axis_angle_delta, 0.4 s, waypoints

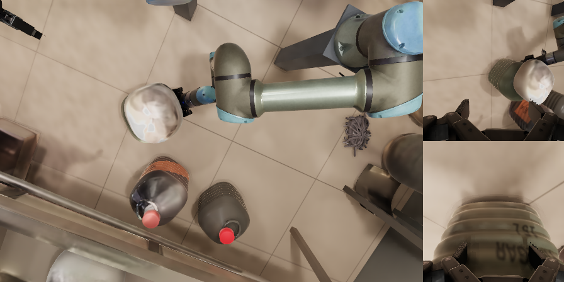R -474 147 153, -41 39 -83, -69 -73 0, 88. L -402 621 637, -18 -41 -89, 1 -91 42, 87. Camera -314 85 1531, -18 -14 -97, 43 -90 5

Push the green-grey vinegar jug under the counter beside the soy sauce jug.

right position: -1.2 1.3 1.2; rotation: 0.75 0.61 0.27 1.6
left position: 0.0 0.0 0.0; gripper: 8.7
